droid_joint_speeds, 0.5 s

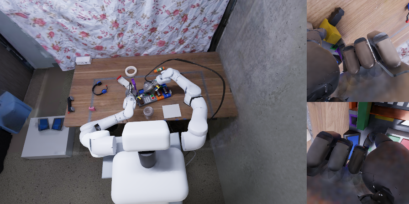R joints 12 -22 -84 -48 -64 54 -3, 570 -11 36, 13 -11 -98, -35 -93 6, 0, tips -37 -151 228, -39 -159 232, -20 -140 138, -1 -142 133, 16 -149 128. L joints 27 42 69 -115 71 57 -50, 517 122 39, -6 20 -98, 94 35 1, 19, tips -82 147 212, -82 181 217, -43 152 124, -25 150 119, -8 162 111. Camera -192 -21 1305, 47 -1 -88, -6 -100 -1

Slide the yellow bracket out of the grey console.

[0.00, 0.00, 0.00, 0.00, 0.00, 0.00, 0.00, 1.00, 0.000, 0.000, 0.000, 0.000, 0.000, 0.000, 0.000, 0.000, 0.000, 0.000, 0.000, 0.000, 0.000, 0.000, 0.000, 0.04, 0.08, -0.04, -0.06, -0.05, -0.02, 0.05, 1.00, 0.000, 0.000, 0.000, 0.000, 0.000, 0.000, 0.000, 0.000, 0.000, 0.000, 0.000, 0.000, 0.000, 0.000, 0.000]
